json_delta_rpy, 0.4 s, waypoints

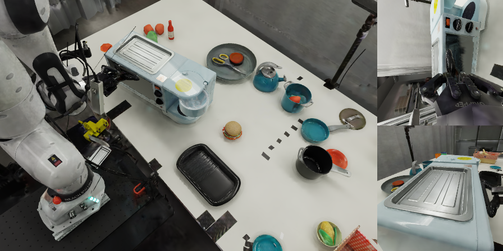R 361 256 184, 94 3 -34, -33 -7 -94, 22. Camera 78 -449 971, 35 38 -86, 74 -68 0

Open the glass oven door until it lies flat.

{"arm": {"position": {"x": -47.3, "y": -10.2, "z": -24.2}, "rotation": {"roll": 0.8, "pitch": -2.7, "yaw": -0.5}, "grip": 0.00}}
